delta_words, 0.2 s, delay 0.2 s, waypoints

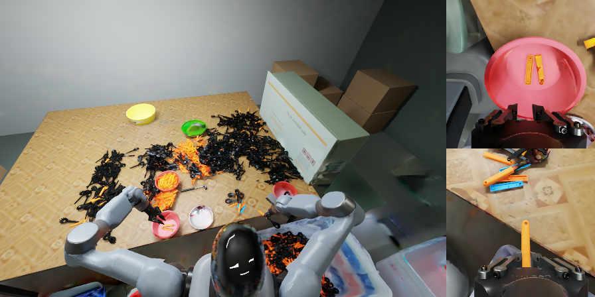R 328 1223 564, -16 97 21, 71 -3 70, 13. L -334 1183 493, 47 88 -13, 11 9 99, 23. Camera 1310, 2 71 70, 100 -3 0

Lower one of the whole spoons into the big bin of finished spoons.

R right 52 down 15 near 34 tipaway 2 cw 2 tipleft 1 close 13 L right 0 tipaway 0 open 1
